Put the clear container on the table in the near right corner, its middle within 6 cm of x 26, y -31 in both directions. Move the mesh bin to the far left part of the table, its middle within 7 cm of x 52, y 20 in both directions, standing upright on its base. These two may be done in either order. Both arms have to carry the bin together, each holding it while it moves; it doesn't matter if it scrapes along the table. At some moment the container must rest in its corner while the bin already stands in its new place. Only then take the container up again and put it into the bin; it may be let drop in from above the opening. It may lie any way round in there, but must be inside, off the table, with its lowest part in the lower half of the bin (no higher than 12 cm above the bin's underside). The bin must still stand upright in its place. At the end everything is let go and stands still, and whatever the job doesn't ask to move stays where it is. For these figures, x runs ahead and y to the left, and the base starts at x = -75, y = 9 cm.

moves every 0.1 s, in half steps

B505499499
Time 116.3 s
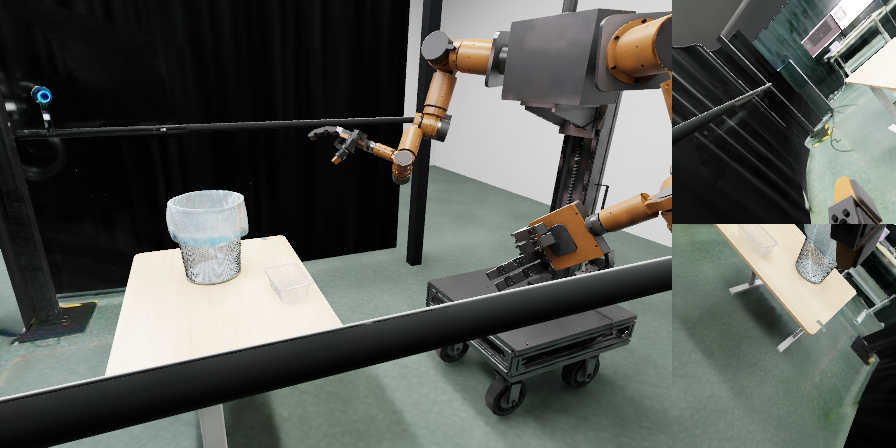C520 R491578682441571462551496414150e593549721 L605604449427535441439507579151e699553472 E500543

B510497499
B514496498
B518495498
B519494498
B520493498
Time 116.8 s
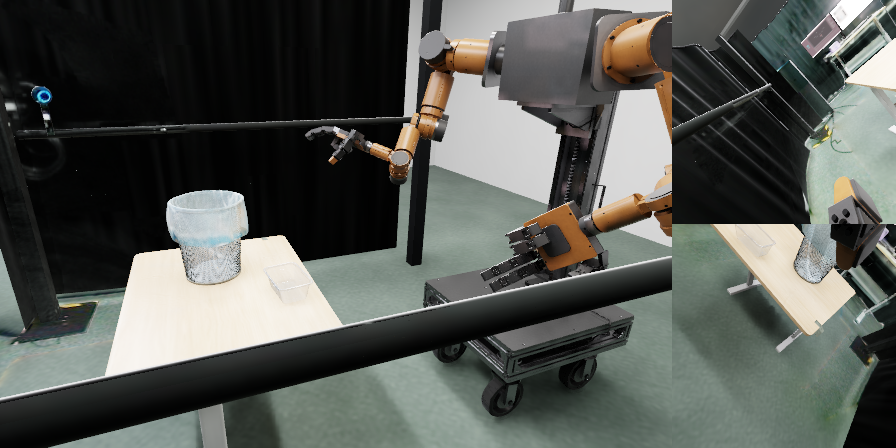C520 R487578682441571462550496414150e589549721 L601604449427535441439507579151e695553472 E500543

B520493498
B520493498
B520493497
B520493497
B520493497
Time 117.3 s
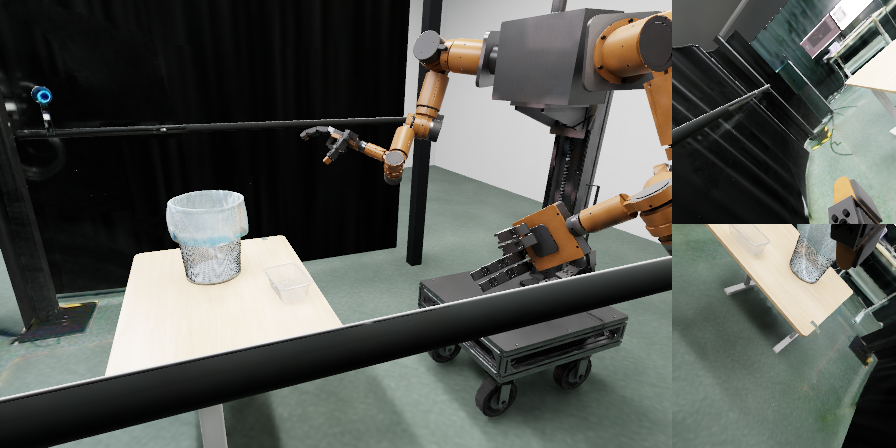C520 R481578682440571463550496413150e584549721 L594604449427535441439507579151e688553471 E500543

B520493498
B520493498
B520493498
B520493498
B520493497
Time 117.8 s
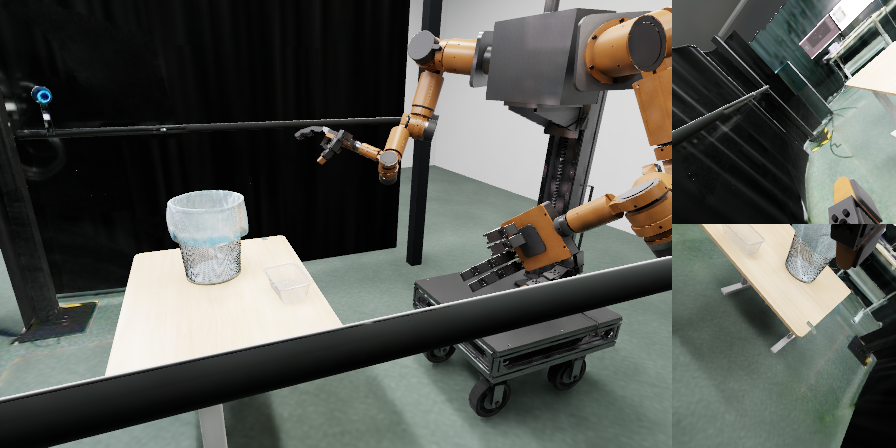C520 R476578683440571463550496413150e578549721 L587604449427535441440507579151e681553470 E500543

B520493497
B520493497
B520493497
B520494498
B520494498
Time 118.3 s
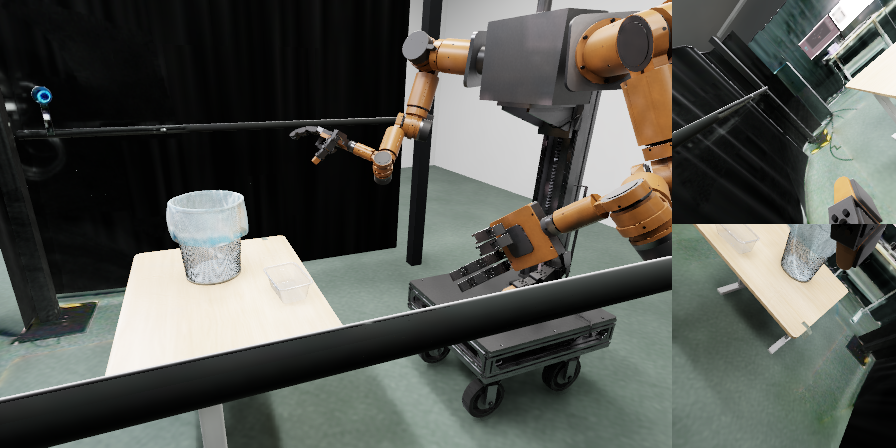C520 R470578683440571463549496413150e572549721 L580604448427535442440507580151e675553470 E500543

B520494498
B520493498
B521493498
B521493497
B521493497
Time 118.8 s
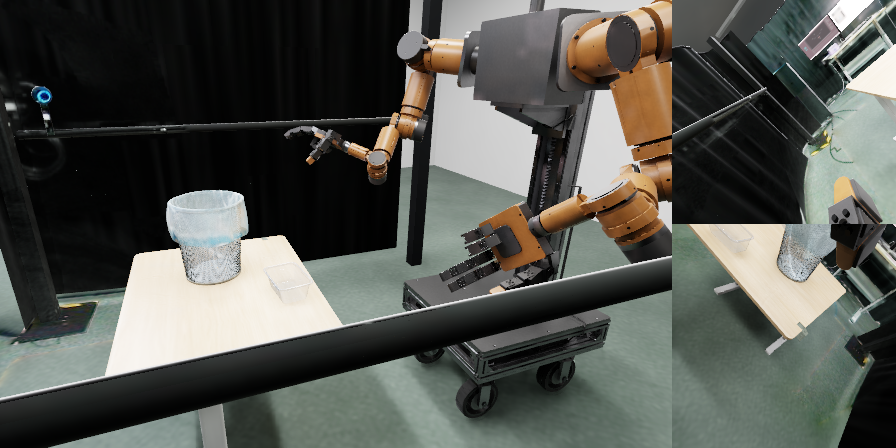C520 R464578683440571463549496413150e566549720 L574604448426535442440507580151e668553469 E500543

B520493498
B520493498
B520493498
B520493498
B520493497
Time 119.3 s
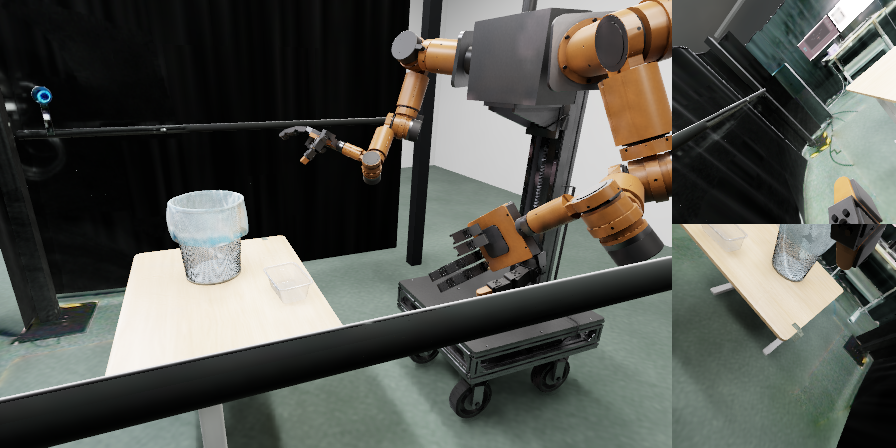C520 R458578683440571464549496413150e561549720 L567604448426535442441507580151e661553469 E500543

B520493497
B520493497
B520493498
B520493498
B520493498
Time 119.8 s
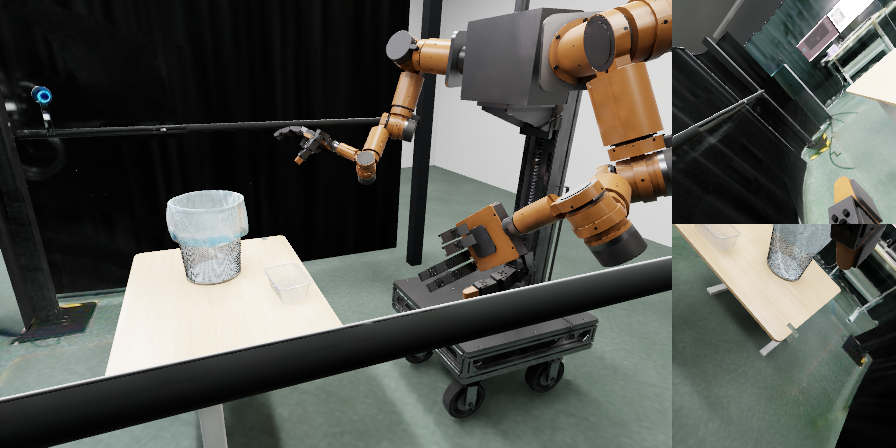C520 R453578684440571464548496412150e556549720 L561604448426535443441507580151e655553468 E500543

B520493497
B520493497
B520493498
B520494497
B520494498
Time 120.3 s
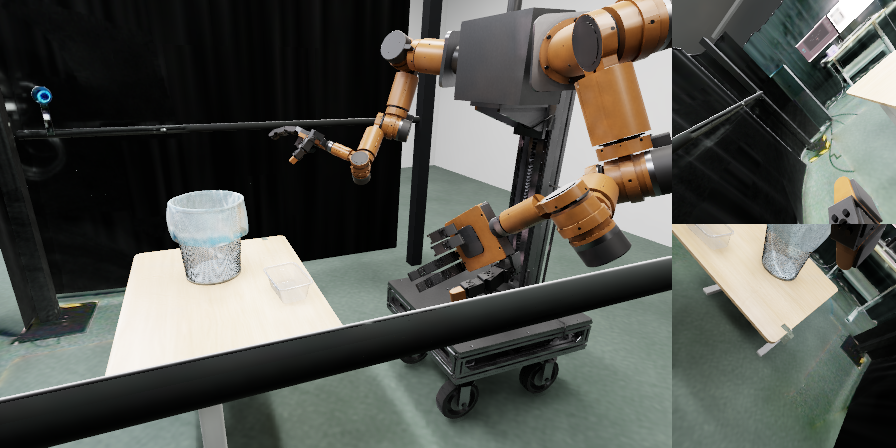C520 R446578684439571464548496412150e549549720 L553604448426535443441507581151e648553468 E500543

B520494498
B520493497
B520493497
B521493498
B521493498
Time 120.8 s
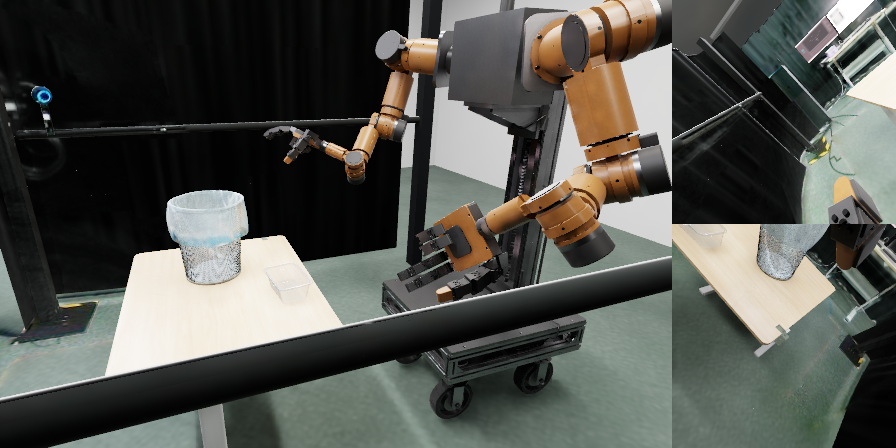C520 R440578685439571464547496412150e544549720 L546604448425535443442507581151e641553467 E500543

B521493498
B520493498
B520493497
B520493497
B520493497
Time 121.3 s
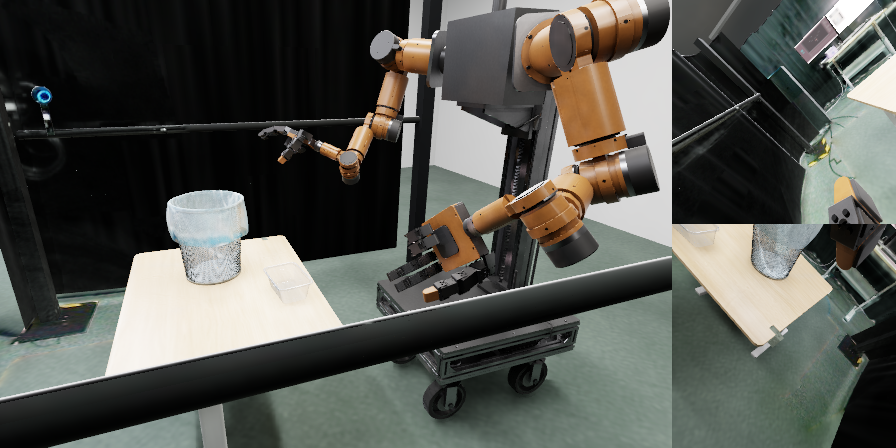C520 R434578685439571465547496412150e538549720 L539604448425535444442507581151e634553467 E500543

B520493498
B520493498
B520493498
B520493498
B520493498
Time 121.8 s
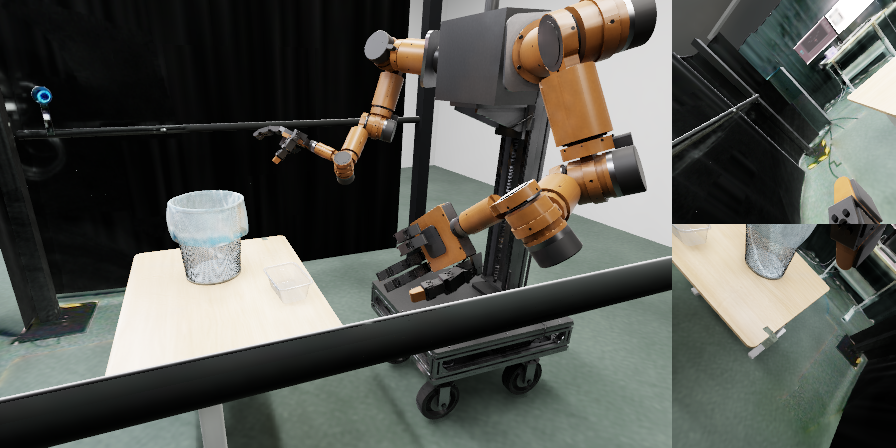C520 R429578686439571465547496412150e532549720 L532604448425535444442507581151e627553467 E500543

B520493498
B520493497
B520494497
B520494497
B520494497
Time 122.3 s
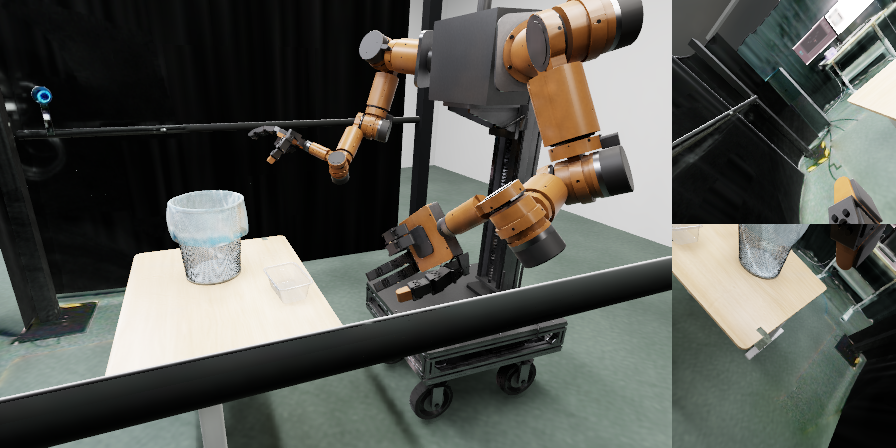C520 R423578686439571465546496411150e527549720 L526604448425535444443507582151e620553466 E500543

B520493498
B521493498
B521493498
B521493498
B520493498
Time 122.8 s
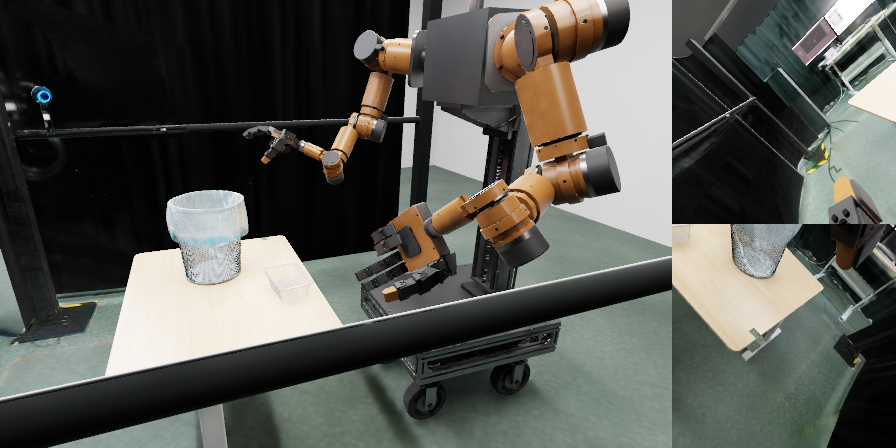C520 R417578687439571465546496411150e521549720 L519604448424535445443507582151e614553466 E500543

B520493498
B520493497
B520493497
B520493497
B520493498
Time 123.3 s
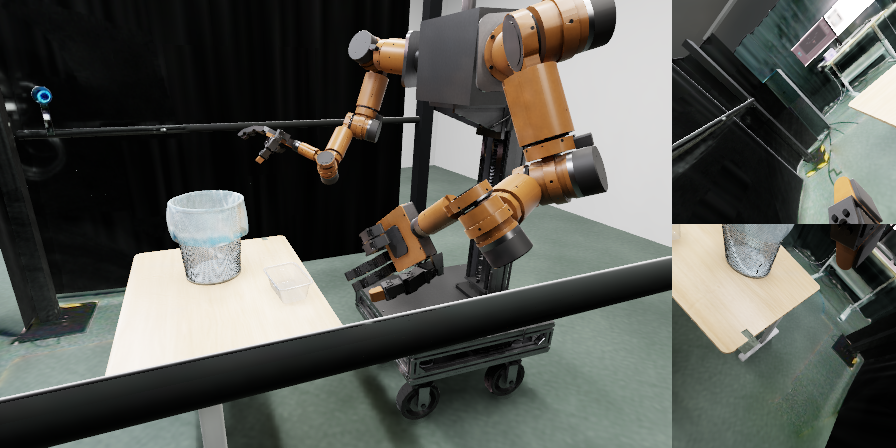C520 R412578687439571466546496411150e516549720 L512604448424535445443507582151e607553466 E500543

B520493498
B520493498
B520493498
B520493498
B520494497
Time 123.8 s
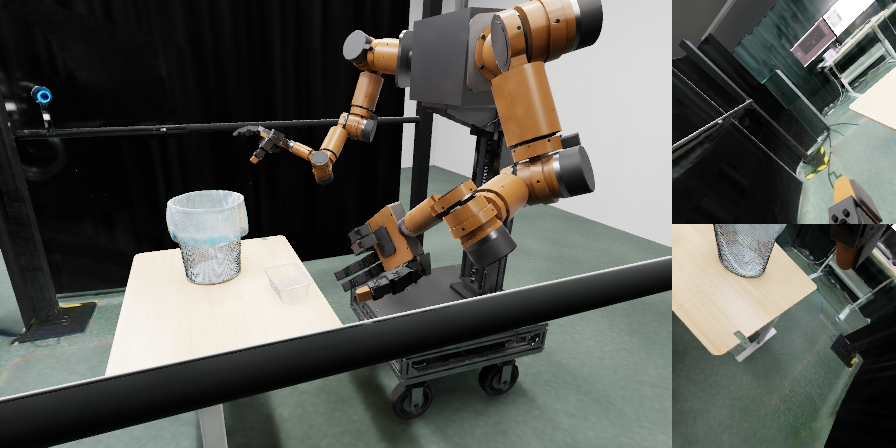C520 R406578688438571466545496411150e510549721 L506604448424535445444507582151e601553465 E500543

B520494497
B521494497
B521493497
B521493498
B520493498
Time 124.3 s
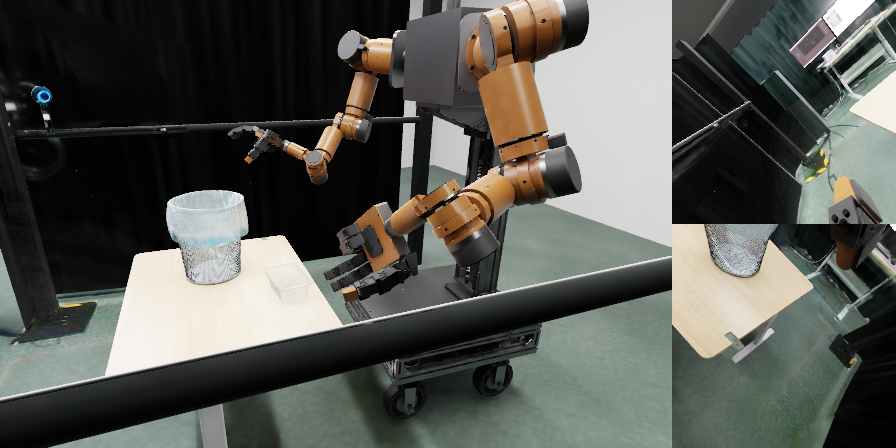C520 R400578688438571466545496411150e504549721 L499604448424535446444507583151e594553465 E500543

B520493498
B520493498
B520493497
B520493497
B520493498
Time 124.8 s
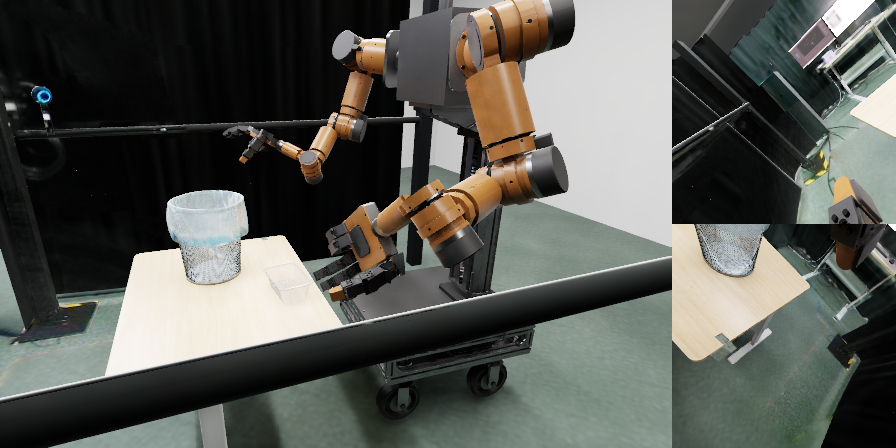C520 R393578689438571466544496410150e498549721 L491604449423535446445507583151e586553465 E500543

B520493498
B520493498
B520493498
B520493497
B521493497
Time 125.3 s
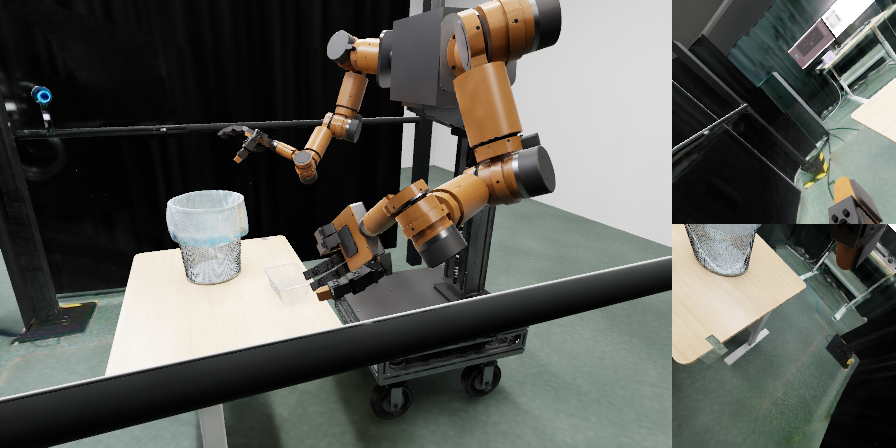C520 R388578690438571467544496410150e493549721 L485604449423535446445507583151e580553465 E500543

B521494497
B521494498
B520494498
B520493498
B520493498
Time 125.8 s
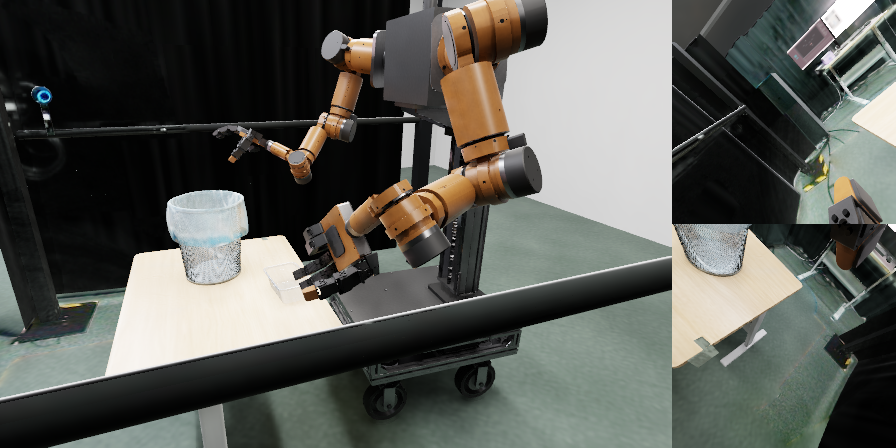C520 R382578690438571467544496410150e486549721 L477604449423535447445507583151e573553464 E500543

B520493497
B520493497
B520493497
B520493497
B520493498
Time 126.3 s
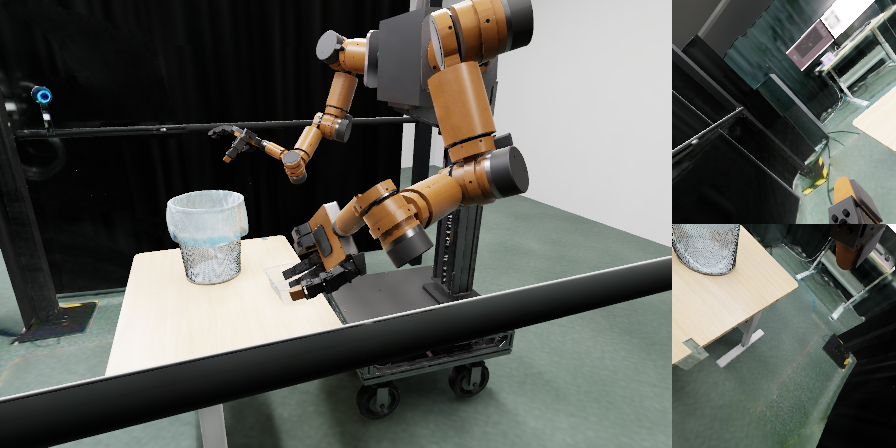C520 R376578691438571467543496410150e481549722 L470604449423535447446507584151e566553464 E500543

B520493498
B520493498
B521493498
B521493498
B521494497
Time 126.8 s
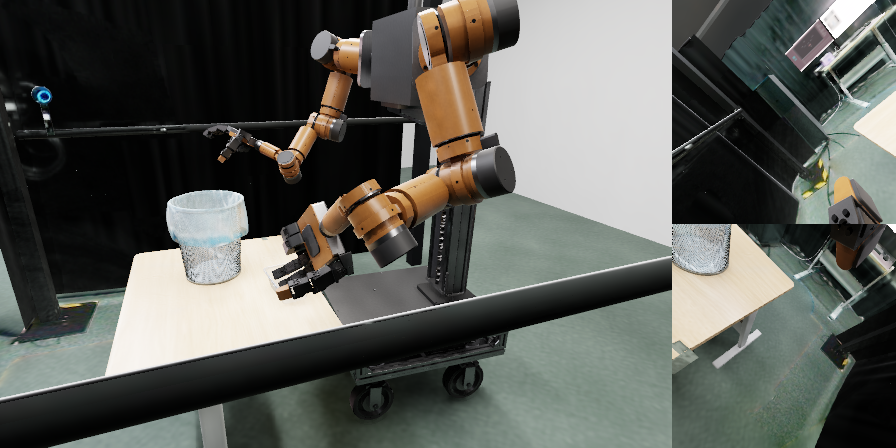C520 R370578692438571467543496410150e475549722 L464604450423535447446507584151e559553464 E500543

B520494497
B520494497
B520493498
B520493498
B520493498
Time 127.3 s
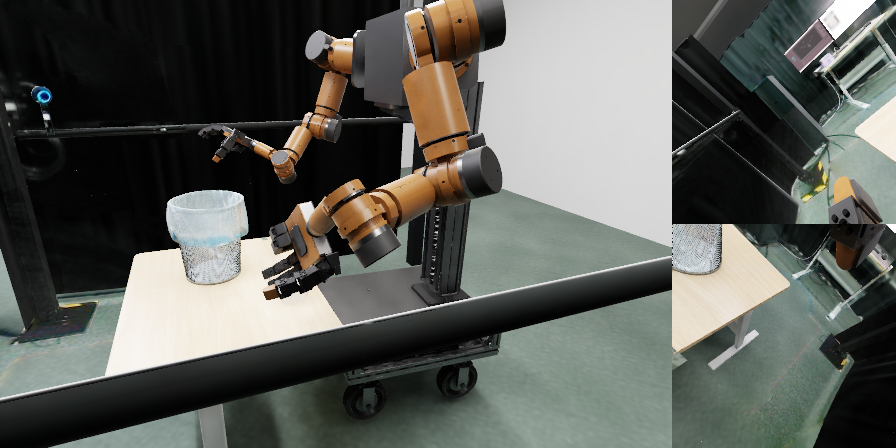C520 R364578692437571468542496410150e469549722 L457604450422535448446507584151e552553464 E500543

B520493498
B520493498
B520493497
B521493497
B521493498
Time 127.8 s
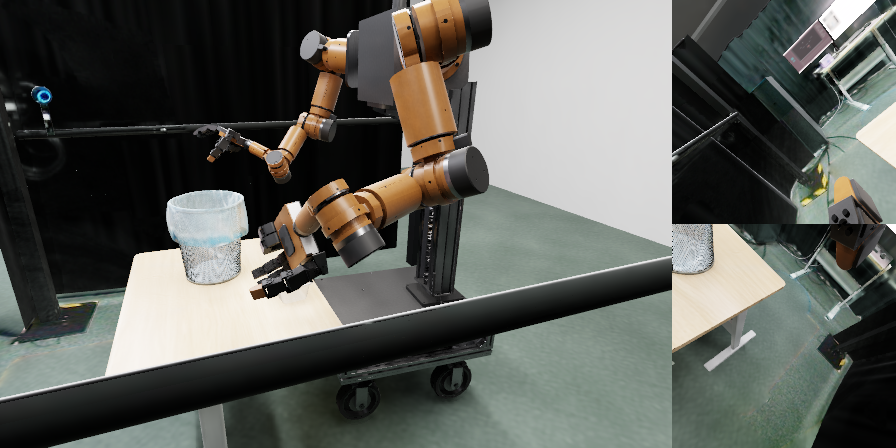C520 R358578693437571468542496409150e464549722 L450604450422535448447507584151e546553464 E500543

B521493498
B516495498
B511496498
B506497499
hold
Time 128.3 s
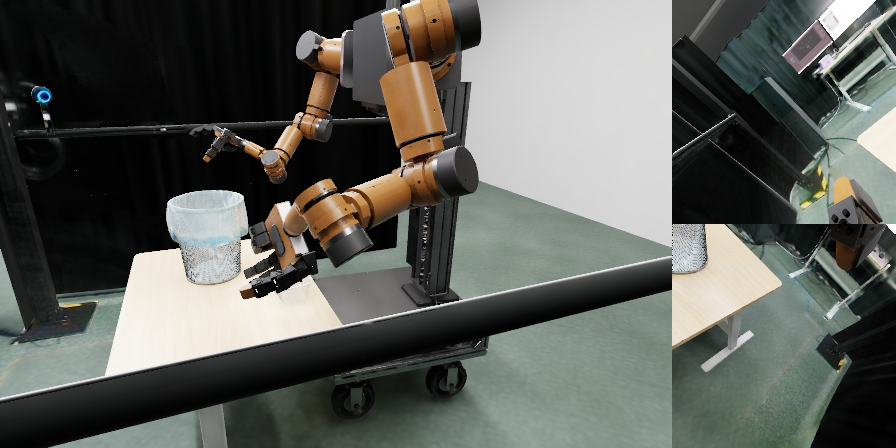C520 R354578694437571468542496409150e460549723 L445604451422535448447507584151e541553464 E500543

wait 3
L499500502e500500500
L496500505502496499500e497500503
L491502510504492495500e495500505
L487502517506490493500e494500507
L483500524508488492500e491500510
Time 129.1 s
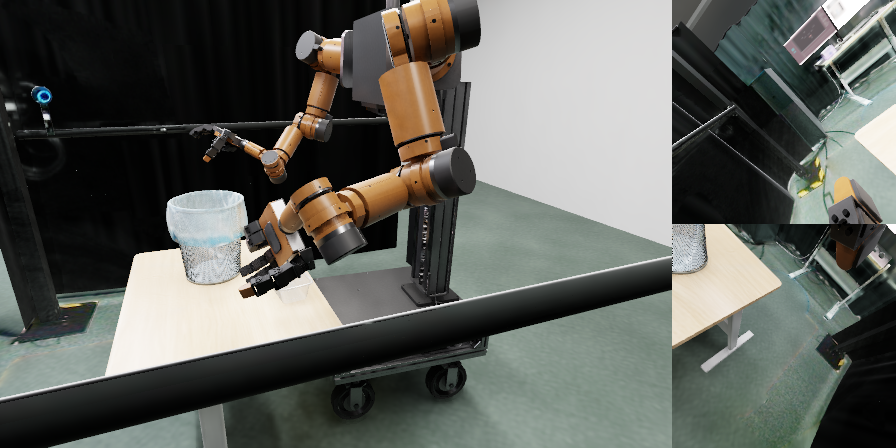C520 R354578694437571468542496409150e460549723 L443605453428541444441506581151e540553466 E500543

L479500529511484491500e490500514
L477500537513482491500e489500516
L477498543513480489500e489500518
L477494552516480488500e487500517
L475490559520480487500e485500517
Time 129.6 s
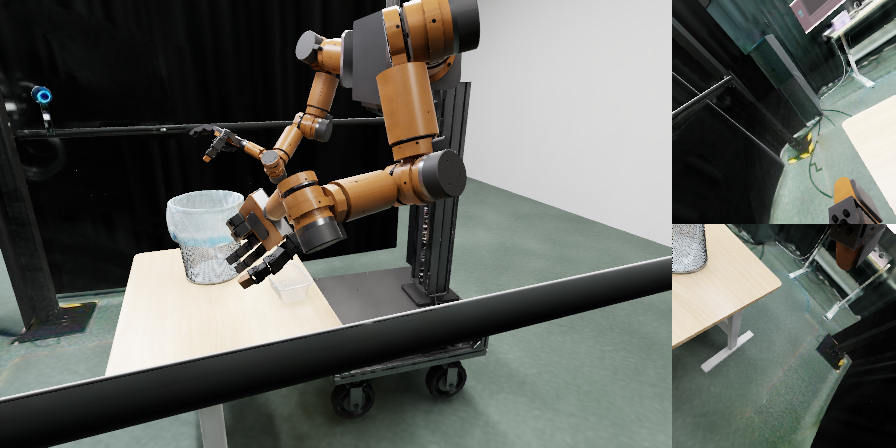C520 R354578694437571468542496409150e460549723 L437604465445557439427503568151e537553470 E500543

L475486566523478486500e484498518
L475480572525478486500e486498521
L476476578525478486500e486498521
L478472585527478485500e485498523
L481466590529480485500e485498523
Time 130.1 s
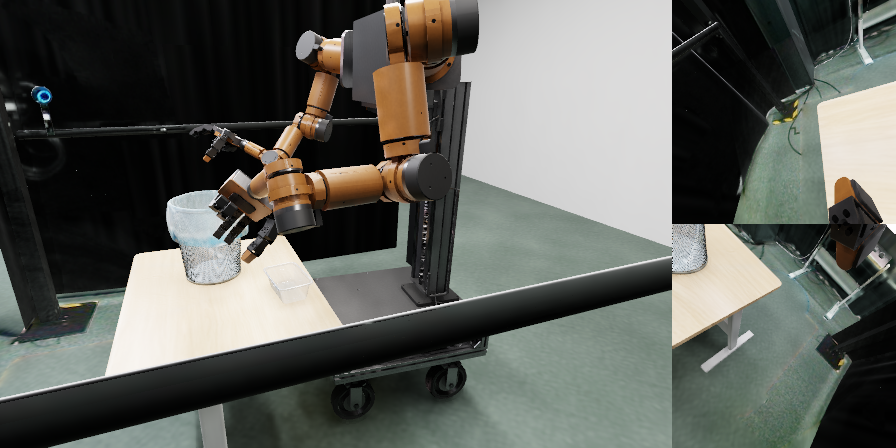C520 R354578694437571468542496409150e460549723 L432599484467577445414501552151e533553475 E500543

L482462593531482486500e486498521
L484458593531484486500e486496519
L488454594531484486500e486496519
L490450593531486486500e489496518
L495448590531488486500e487496517
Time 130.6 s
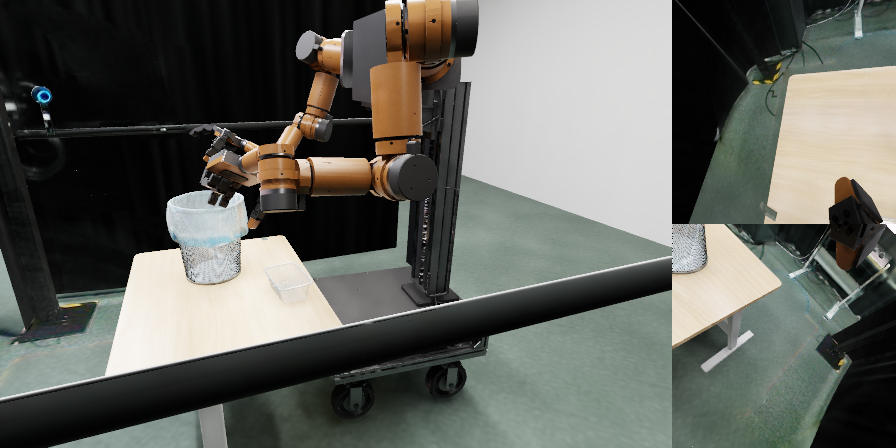C520 R354578694437571468542496409150e460549723 L428586512491595471406502535151e529552481 E500543

L496448582529490487500e489496516
L498450574526492489500e488496513
L500452566524494490500e490496512
L503460557519496491500e491496510
L502466546517498492500e493498509
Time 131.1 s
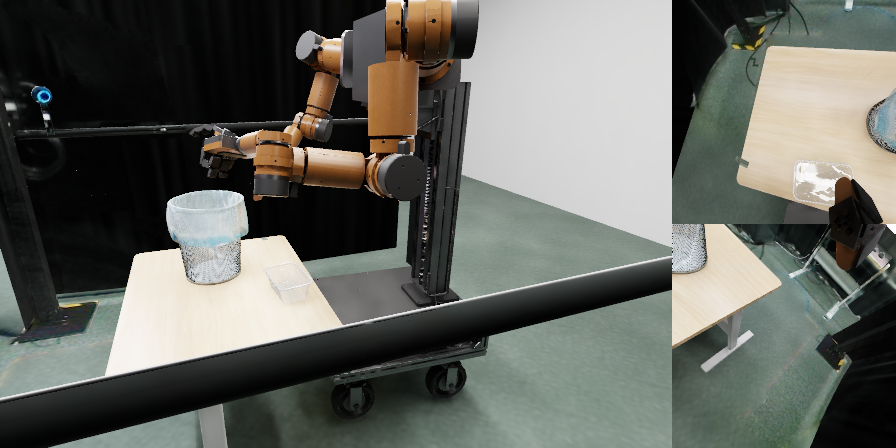C520 R354578694437571468542496409150e460549723 L428574531503600493405505529151e526551484 E500543

L501474532512498495500e494498507
L500486516507498498500e499498504
L500496506e500500500
hold
hold
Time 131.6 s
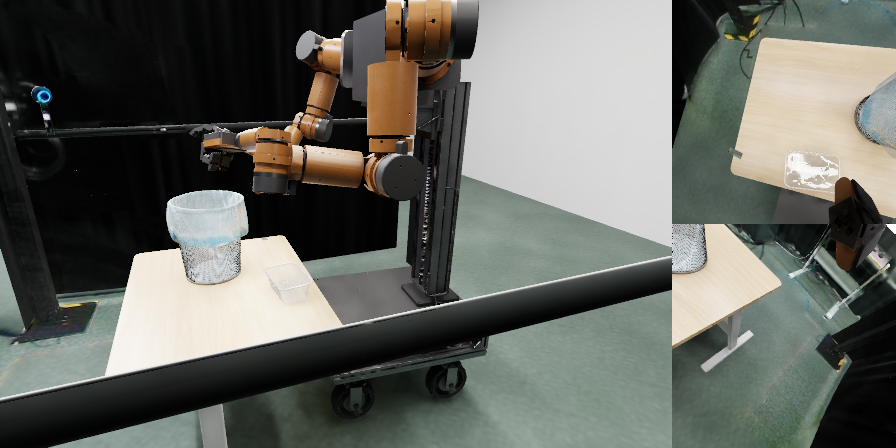C520 R354578694437571468542496409150e459549723 L428571534505600498404505529151e526551485 E500543

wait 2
R497498495500498500500e498500501
R488496476501492498500e493498502
R478492452499482496500e488496505
R472486430499474496500e483494510
R471482411504468495500e474490509
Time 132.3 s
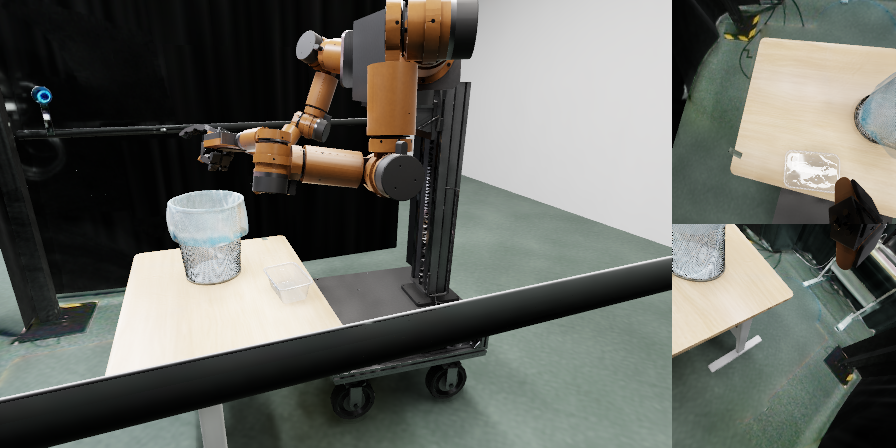C520 R349576681446573459556495417150e457548725 L428571534505600498404505529151e526551485 E500543

R475480389506460493500e470488512
R486478373508454494500e469486514
R501476363512450493500e467484516
R520478356517446492500e464482517
R542484356520442495500e464480519
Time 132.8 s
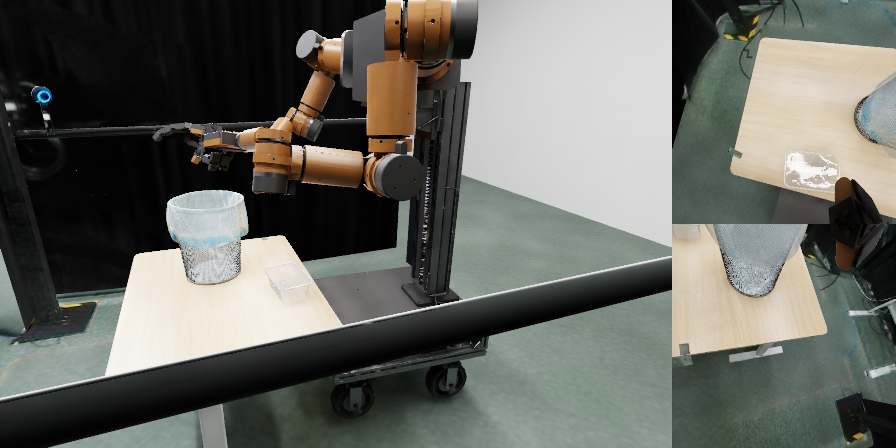C520 R351571644475582449588497452150e448544729 L428571535505600498404505529151e526551485 E500543

R564490366524440496500e465480521
R584502378530440498500e465478521
R600510395531442500500e465476519
R614522413533442501500e467476520
R617530437533444501500e472478519
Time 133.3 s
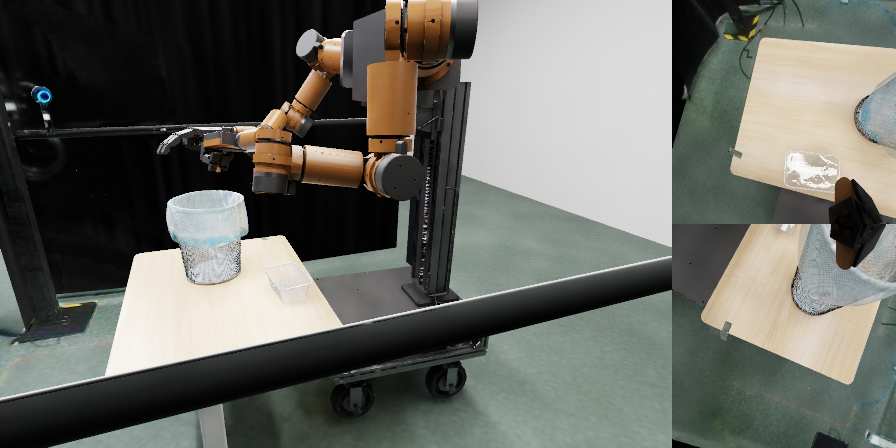C520 R378574614501595470600502509150e438538735 L428571534505600498404505529151e526551485 E500543

R617536460532446503500e474478520
R611538481530452504500e476478518
R603540496528458504500e481480515
R588536506524464503500e484484512
R570530511520470502500e487486511
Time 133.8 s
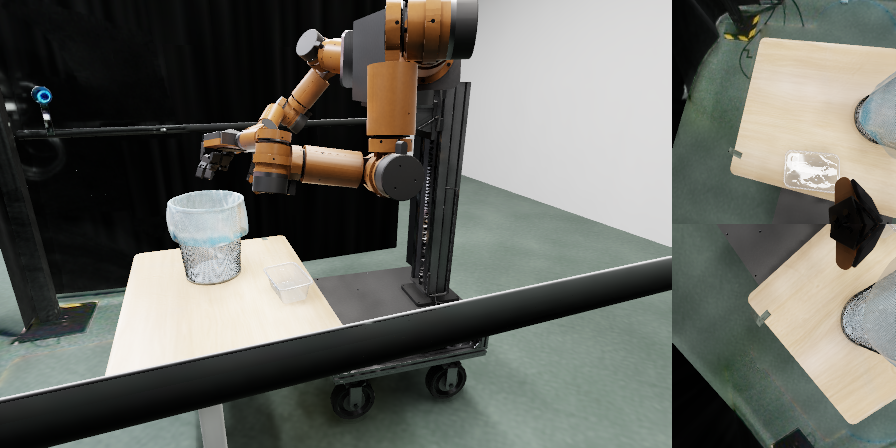C520 R404584611505600496588497547150e433533739 L428571534505600498404505529151e526551485 E500543

R551522512514478502500e490490507
R527510508508490502500e495494505
R508504502e499498502
hold
hold
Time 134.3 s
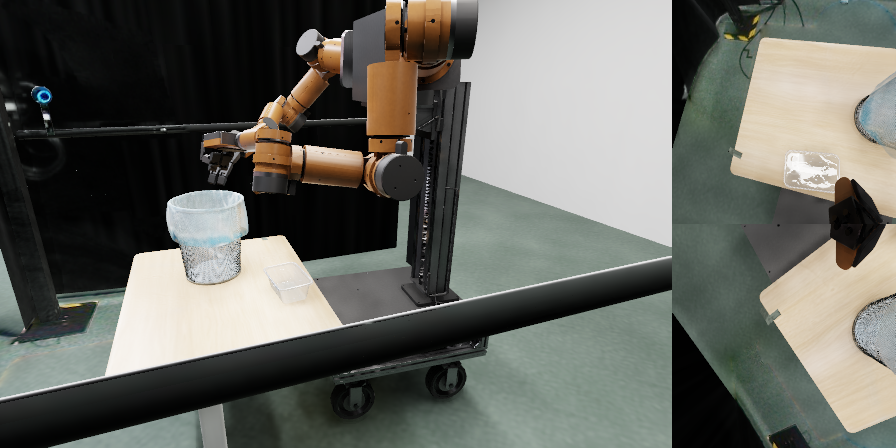C520 R411587612504600504583494555150e432531740 L428571534505600498404505529151e526551485 E500543

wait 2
R499500498500500500492 L495508505500500500492
R497502495500500500492 L489518511500500500492
R497504495 L488520513
R497504495 L489520511
R495502495 L487520511
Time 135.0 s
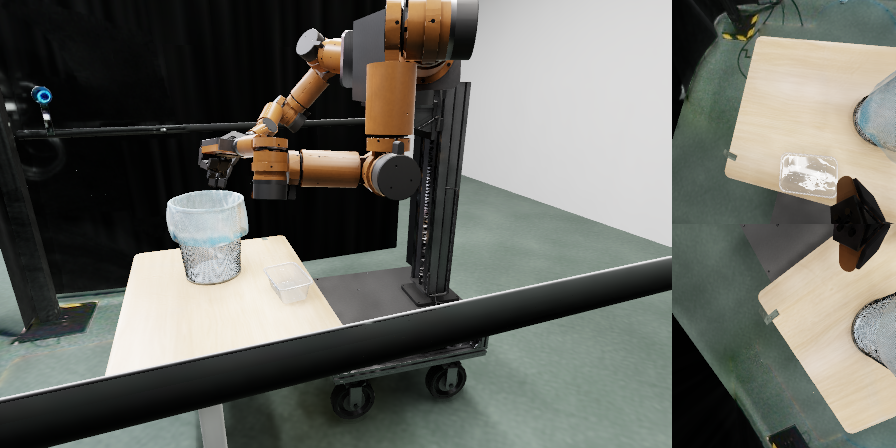C520 R411588611504600504583494555143e431531738 L425576537504600498404505529144e524550487 E500543

R497502497 L491516510
R497502497500498500493 L491516510500502500492
R495504495500498500493 L489518511498502499492e490496497
R493504494 L489518511
R495502495 L489522511
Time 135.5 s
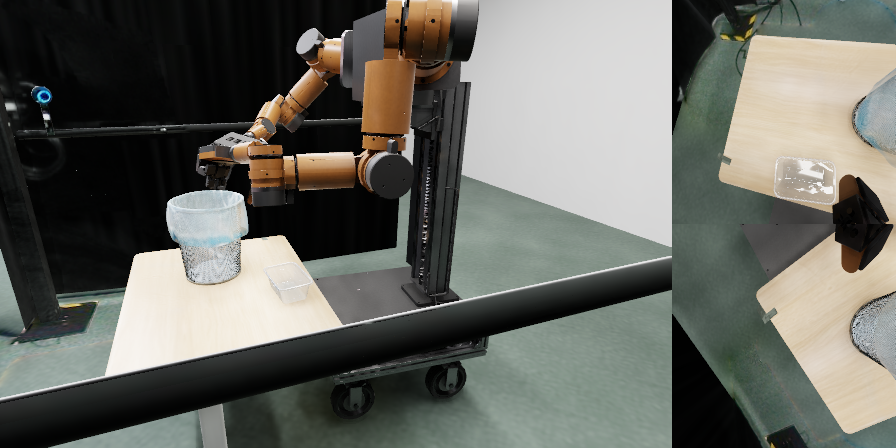C520 R410588610504600504583494556135e430530737 L422581540504600497405505530135e522549488 E500543

R495502495 L489522511
R497502495 L492514508
R497502495500500500493 L491514510502500501493
R497504495500500500493 L489518511500500500493
R495502495 L488520513e488496497
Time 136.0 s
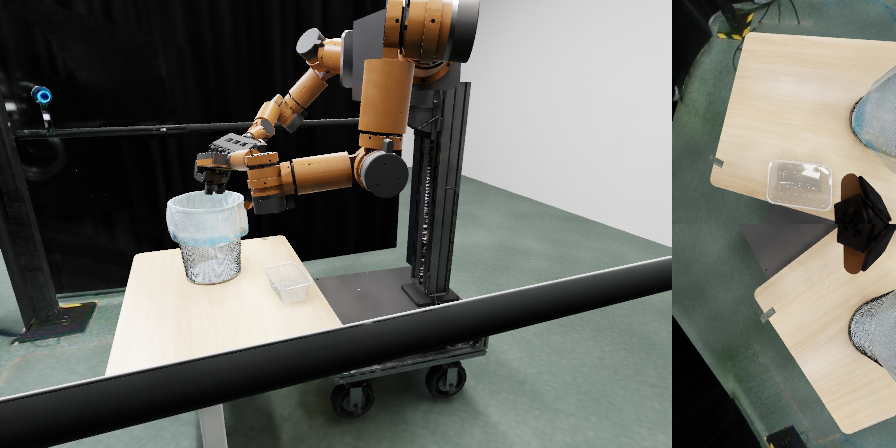C520 R409589609504600504583494556128e429530735 L419586542505600497405505529128e520548491 E500543

R495502495 L488520513e489496495
R495504495 L489522511
R497502495 L492514508
R494510490500500500472 L491514510502500501472
R492518485500500500472 L489520511500500500472
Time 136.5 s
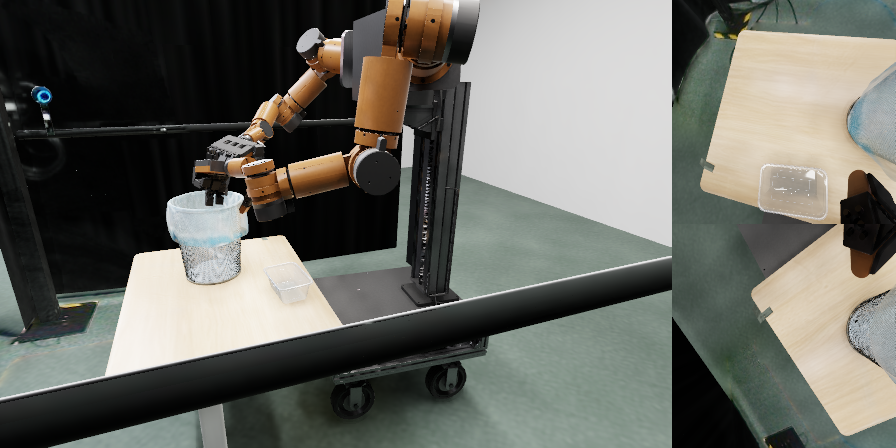C520 R408591607505600504583494556100e428529733 L416591545504600497405505530100e517547491 E500543

R492520485 L490520514
R492520485 L488518513
R492520485 L488518513e484492498
R493516488 L491516510e487494494
R493518488500500500468 L491518510500502500467
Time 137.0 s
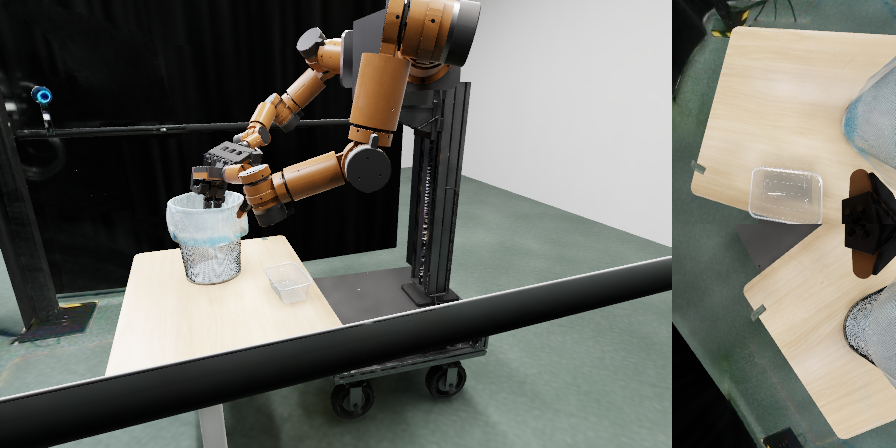C520 R406597603505600504583494556084e426528726 L413597548504600496405505530084e513545493 E500543

R492520485500500500468 L489520511500500500467
R490520485 L488518513
R492520485 L488520513
R492520485 L488520513
R494512490 L493510509
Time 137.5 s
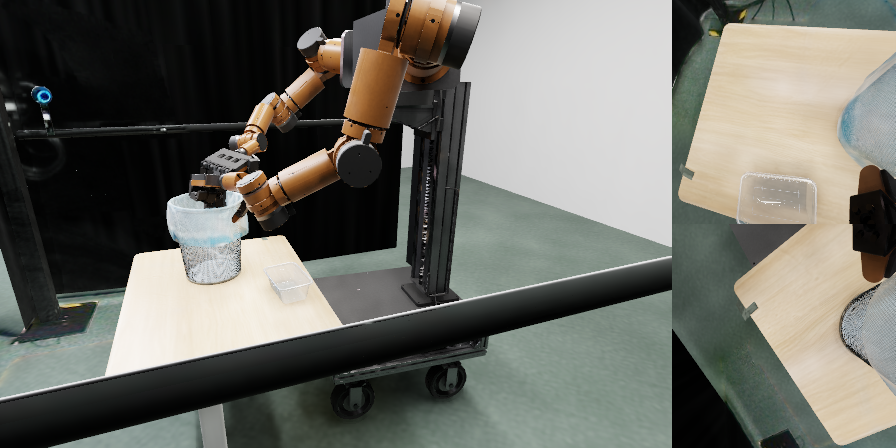C520 R403602599505600504583494556068e425528719 L410602551504600496405505530067e508542497 E500543

R495512488499500502473 L493508509502500499473
R492516483500500500473 L489516511500500500473e475484501
R492516483 L487516515
R492514485 L490514514
R491514487 L489512511
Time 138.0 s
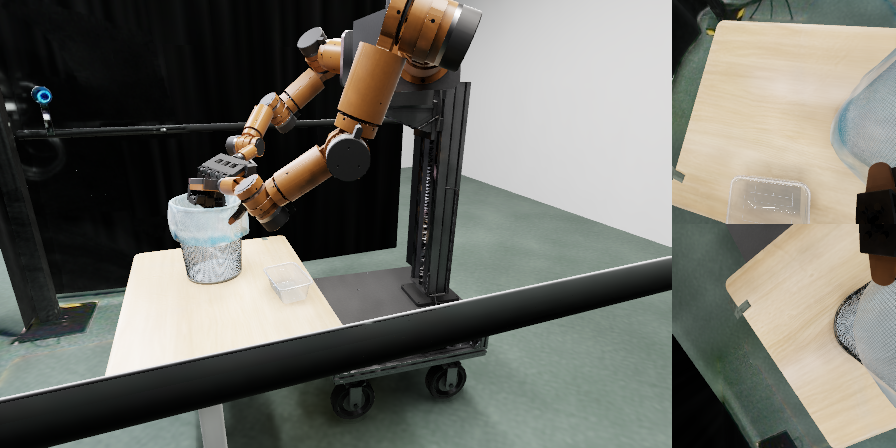C520 R402606595505600504583494556040e426527713 L407607554504600496405505530040e503538498 E500543

R494508492 L492508506
R496504493499500502475 L494502507502500499475
R496506491500500500475 L494504507502500501475
R496504493500500500484 L494502507500500500485
R496500493499500502489 L496500507500500500488
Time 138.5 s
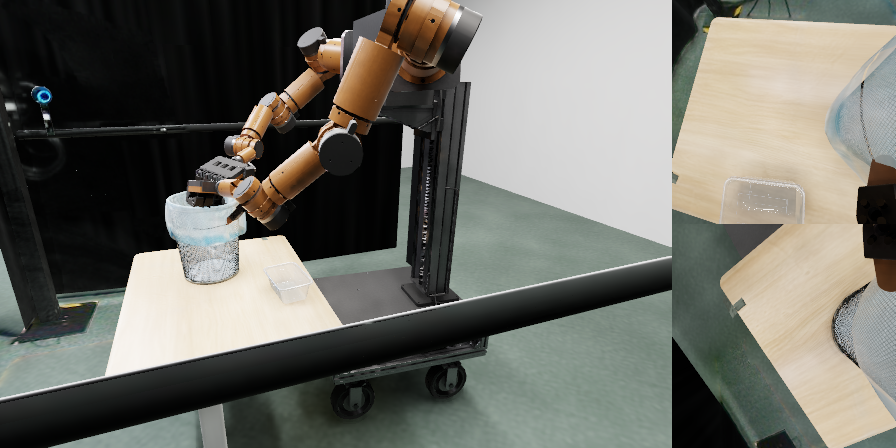C520 R400608593504600504583494556003e426527709 L406608556505600497405505530002e499535500 E500543

R496498493 L494498507
R496498493 L494496507
R497490495 L495488503
R499482498 L498482501
R498472499 L500474500
